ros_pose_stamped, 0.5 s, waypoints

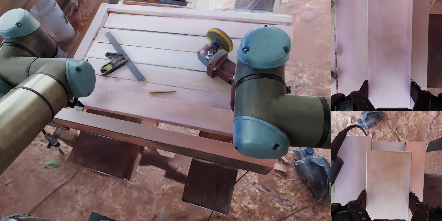R 419 -61 159, 0 -2 -100, -100 -2 0, 70. L 408 437 147, 0 -2 -100, -100 -2 0, 70. Camera 152 -27 768, 38 26 -89, 29 -94 -16
right_pose: {position: {x: 0.4187, y: -0.0615, z: 0.1592}, orientation: {x: 0.715, y: -0.699, z: 0.008, w: 0.006}}
right_gripper: {position: 0.0696}
left_pose: {position: {x: 0.4082, y: 0.4365, z: 0.1474}, orientation: {x: 0.714, y: -0.700, z: 0.008, w: 0.008}}
left_gripper: {position: 0.0695}

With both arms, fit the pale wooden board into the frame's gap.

right_pose: {position: {x: 0.4155, y: -0.0620, z: 0.1536}, orientation: {x: 0.715, y: -0.699, z: 0.008, w: 0.008}}
right_gripper: {position: 0.0302}
left_pose: {position: {x: 0.4063, y: 0.4374, z: 0.1425}, orientation: {x: 0.715, y: -0.700, z: 0.008, w: 0.007}}
left_gripper: {position: 0.0295}
